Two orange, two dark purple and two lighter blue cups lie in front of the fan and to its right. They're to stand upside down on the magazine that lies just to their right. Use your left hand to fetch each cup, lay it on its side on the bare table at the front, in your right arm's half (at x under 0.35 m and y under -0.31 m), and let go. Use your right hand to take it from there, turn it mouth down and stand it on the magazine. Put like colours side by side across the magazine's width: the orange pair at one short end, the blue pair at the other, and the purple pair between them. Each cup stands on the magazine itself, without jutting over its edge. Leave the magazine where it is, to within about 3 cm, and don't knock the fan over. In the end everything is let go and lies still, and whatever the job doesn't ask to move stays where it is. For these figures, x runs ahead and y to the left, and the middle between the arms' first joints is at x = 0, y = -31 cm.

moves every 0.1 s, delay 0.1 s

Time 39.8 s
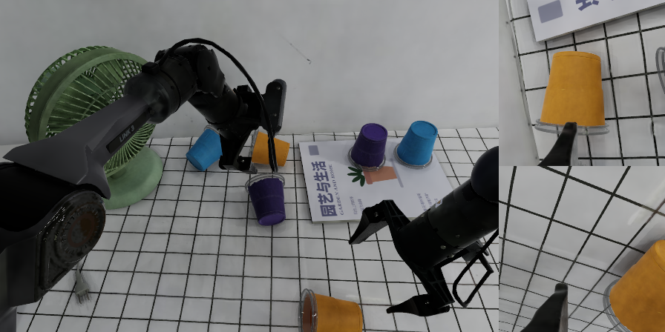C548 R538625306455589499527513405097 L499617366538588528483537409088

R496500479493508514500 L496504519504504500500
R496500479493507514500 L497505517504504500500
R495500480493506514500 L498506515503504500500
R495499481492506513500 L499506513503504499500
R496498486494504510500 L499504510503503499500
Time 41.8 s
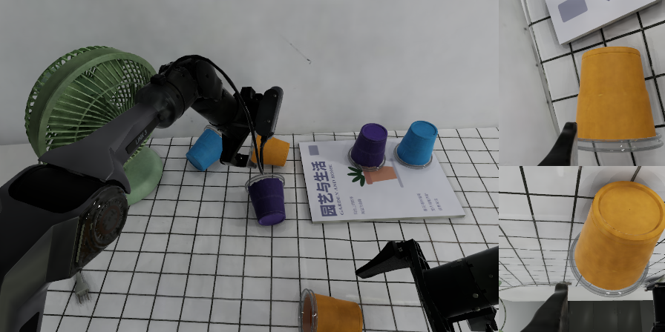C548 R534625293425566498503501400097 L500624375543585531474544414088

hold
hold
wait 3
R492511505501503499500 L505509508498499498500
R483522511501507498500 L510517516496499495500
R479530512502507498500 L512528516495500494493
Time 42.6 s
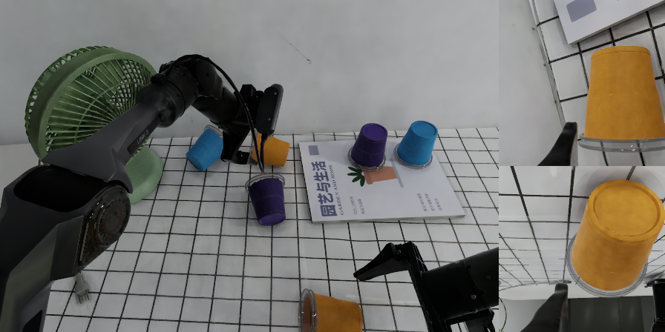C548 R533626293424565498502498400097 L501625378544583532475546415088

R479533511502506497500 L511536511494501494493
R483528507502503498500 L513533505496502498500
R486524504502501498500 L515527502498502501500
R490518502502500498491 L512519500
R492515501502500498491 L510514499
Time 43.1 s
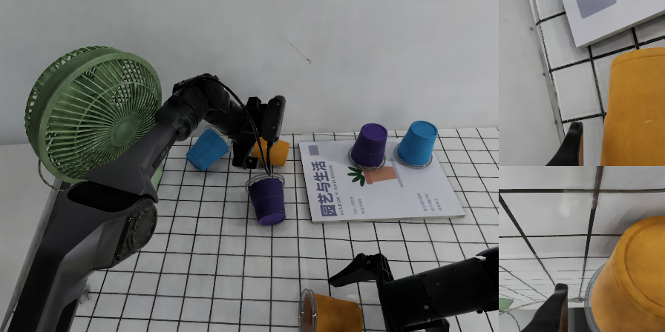C548 R525637296424565502495498400096 L505637384549582530477545414081

R496510501501500498460 L507510497498501501461
R498507500501500498460 L504507495497500501461
R500505500501500498468 L503504495498500501476
R500504500502499498484 L503505495497500501476
R501489504504498498484 L502486494498500501476
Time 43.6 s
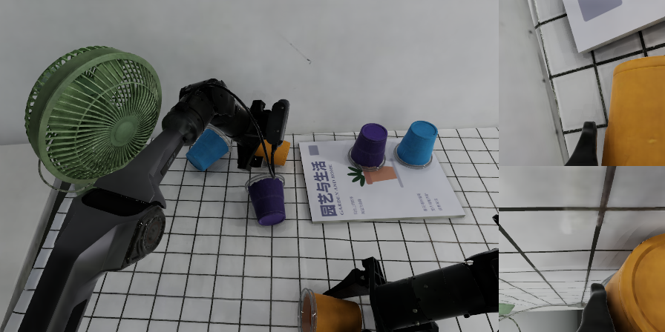C548 R523640296424565503494498400059 L506639385549582530477545414067

R501475509506497497484 L502466493499500501490
R506474519509496493490 L499460482496497502490
R510480528512494490490 L496459472492494502490
R513488530512494488490 L496467468490493503490
R515493532512494487490 L497470466491493503490
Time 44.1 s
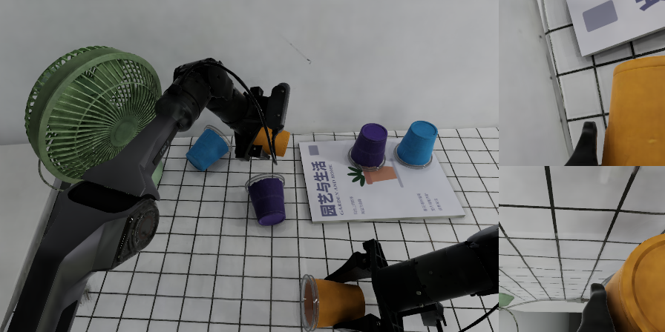C548 R525633301428569503500505400059 L505628381547584529480541411067

R516494534511494486490 L497473462491492503490
R515495533510494487490 L498476463492493503490
R515495535511493486490 L499480461493493503490
R516496537512493485490 L499484458493493503490
R513496533511494487490 L499489464494494502490
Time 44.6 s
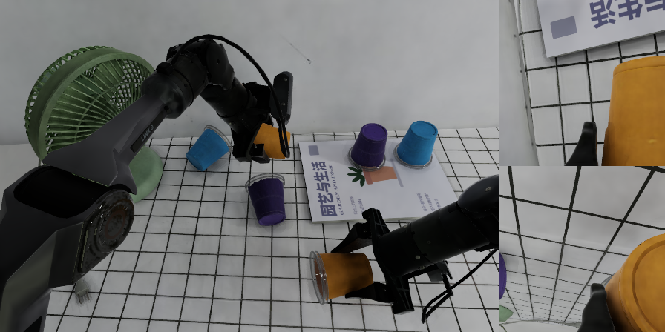C548 R530632312439579505512515402059 L504618367541588523488531406067

R512495535512494487490 L500494464494494502490
R511494537512492486490 L500498461493494502490
R508494532511493488490 L500500466494495502490
R509494534512493487490 L502502463494495502490
R509493535512492486490 L502504460494495502490
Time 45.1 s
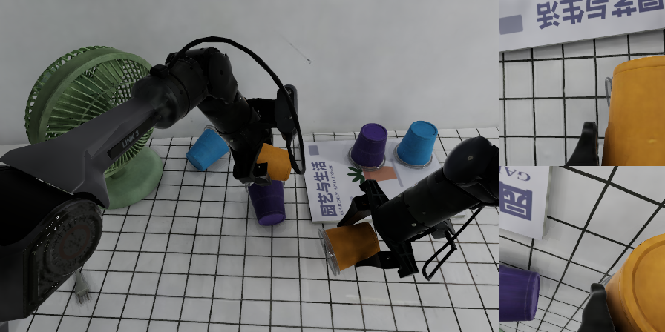C548 R535631323453588509524522406059 L503616353537591518495521402067

R506493531510493488490 L502503468496496502490
R506492534511493486490 L503505466496496501490
R506492536512492485490 L504507463496495501490
R504493529510493488490 L503506471497496501490
R503492531511493487490 L506508470497496500490
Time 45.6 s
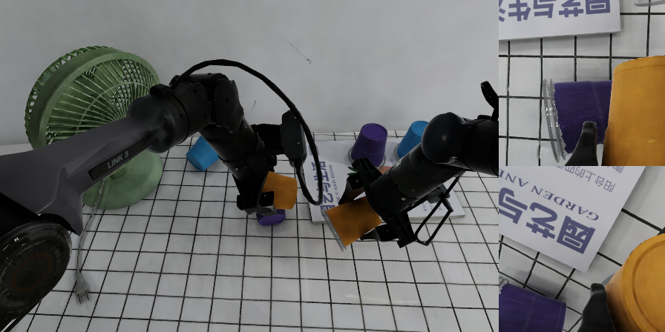C548 R539631335468594515537527411059 L504619339535593513500514401067

R502491536512492485490 L506510467497496500490
R500489541514491482490 L509512462496495500490
R499488543514490481490 L511512460496495499490
R497488542514490481490 L512512462497495499490
R496488540514490481490 L512512464498495499490
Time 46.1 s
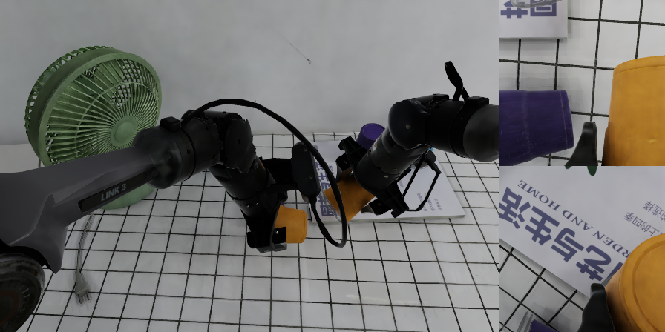C548 R540630349487596525552528419059 L507624325534593511506509401067

R495489538514491482490 L514512466498495498490
R494488537514491482490 L514512467498495498490
R493488536513491482490 L514512470498495498490
R493487536513491482490 L514511471498494498490
R493487534513492482490 L514510473498494498490
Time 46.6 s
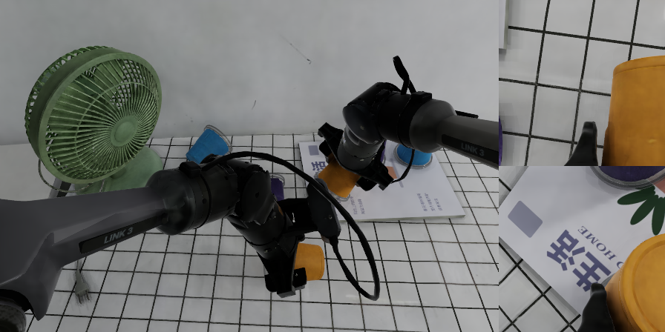C548 R539629362508592537568522430059 L513630313535593510512506401067

R493487532513492482490 L513510474498495498490
R492487530514492482490 L513509476499495498490
R491487529514492483490 L512509477499496498490
R491487528513493483490 L512508479499496498490
R491488527513493484490 L511508480499496498490
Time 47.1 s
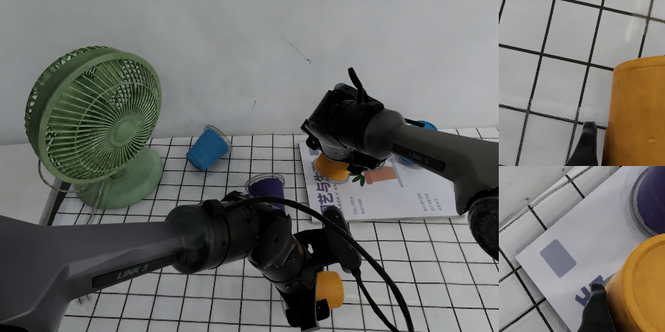C548 R538630373526583550579512440059 L519634303537592510519503402067

R491486525512493484490 L510509481499496498490
R491484523512493484490 L509510482499496499490
R491487519511494486490 L509506485498496499490
R492491515510495489490 L510503486498496499490
R492495511507496494490 L509503489499496499490
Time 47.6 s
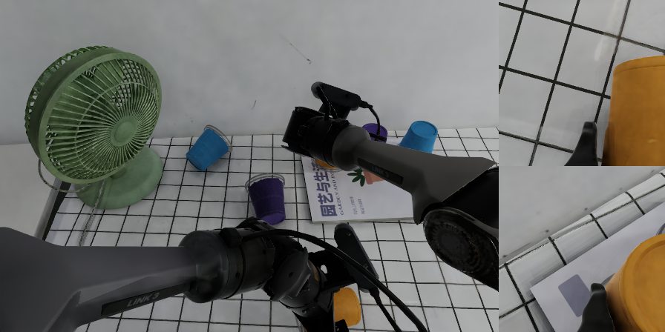C548 R538630381538570561585500447059 L524635298540591511525501403067

R493497508505497498490 L508503492499497499490
R492494506504498500490 L505503495
R492493506504498500490 L502506497
R492494506504497500490 L502508498
R492493506504497500490 L501508498
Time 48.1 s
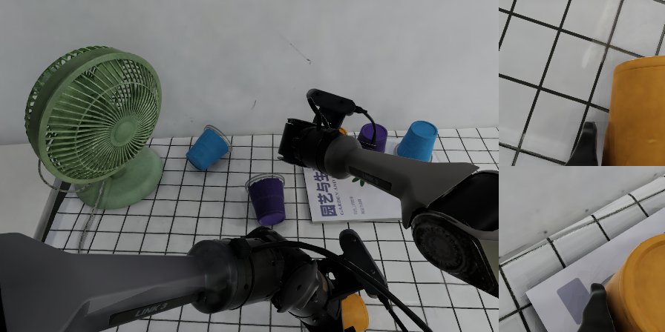C548 R538633382541567562585498447059 L526636296541591512529500404067

R491496505504497501490 L501509497
R491499505503497501490 L500510496
R491499505503496501490 L499510496
R491498504503496500490 L498508495
R491498504502496500490 L498506495
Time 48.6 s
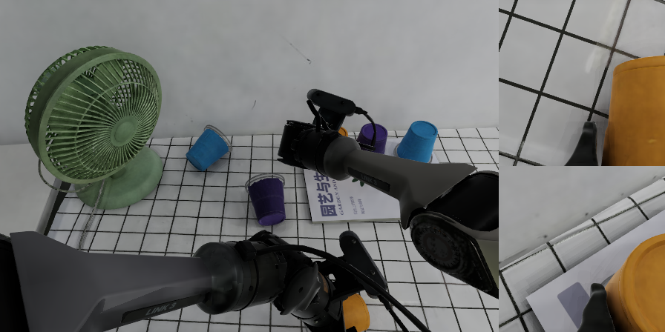C548 R538633382542566563584499446059 L527638296542590512530499405067

R491498503502496500490 L498505495
R491498503502496500490 L498505495
R491498503502496500490 L498505495
R492498503501496500490 L498504496
R494498502 L499502497
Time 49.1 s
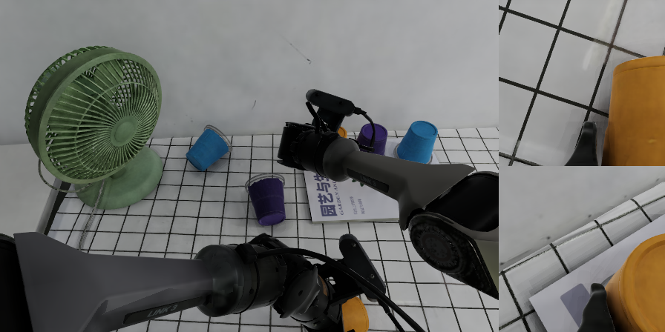C548 R538633383541565564585499447059 L526639296541590512529499404067

R496498501
R497498500
R498498500
hold
hold
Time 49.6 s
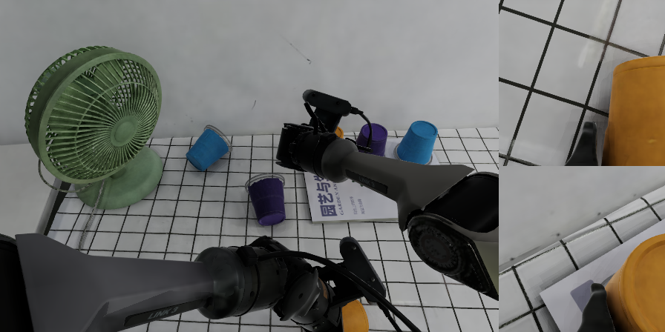C548 R536633383539565565586499449059 L526640295541591512529499404067

hold
R501500500500501500522 L499501501501500500522
R500501500500501500522 L499502500500500500522
R499487495500501501516 L496494500500500500517
R499473489500502501500 L493485500
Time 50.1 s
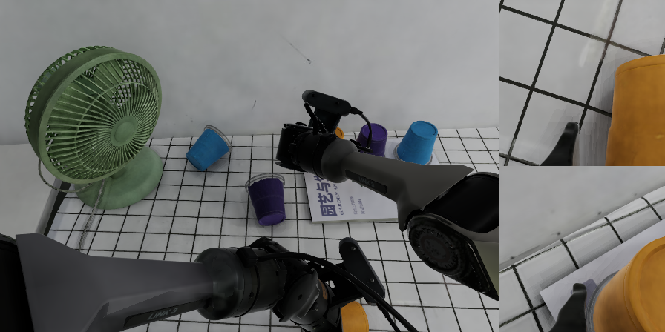C548 R536633383539565565586499449079 L526640295541591512529500404087

R496465479498503505500 L492476501501499500500
R495461471495503507500 L491470503
R497472463491504513500 L490465504500496499500
R499485458487504516500 L490462504499493498500
R502495455485505519500 L491465507498488497500
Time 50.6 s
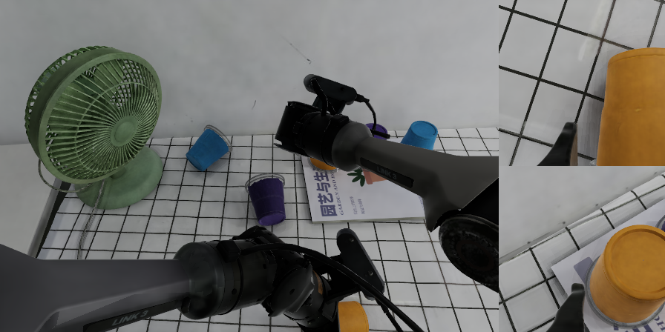C548 R532621374533572561586505448080 L524632295541590513529501404088

R502500454485505520500 L491472509498485497500
R504501455485506519500 L486478511497483498500
R504501456486506518500 L482481513497483499500
R503500470490504513500 L485485510498488499500
R503501470491504513507 L481488513499487500500
